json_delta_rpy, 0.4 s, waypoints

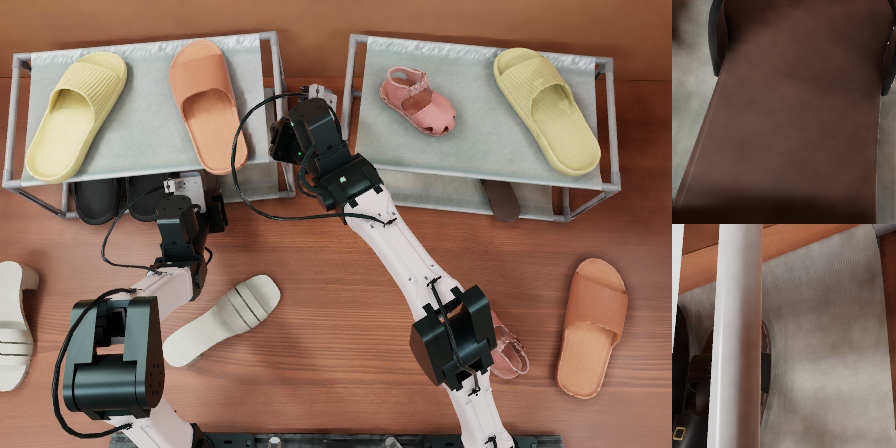R 552 102 181, 64 49 -59, 7 -81 -59, 35. L 483 281 32, 81 7 -58, 10 -100 1, 64. Camera 152 6 969, 28 0 -96, 1 -100 0

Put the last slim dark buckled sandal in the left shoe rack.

{"right": {"position": {"x": -8.6, "y": -14.7, "z": 30.7}, "rotation": {"roll": -0.4, "pitch": -1.5, "yaw": 0.2}, "grip": 0.39}, "left": {"position": {"x": -26.6, "y": -3.3, "z": 10.4}}}
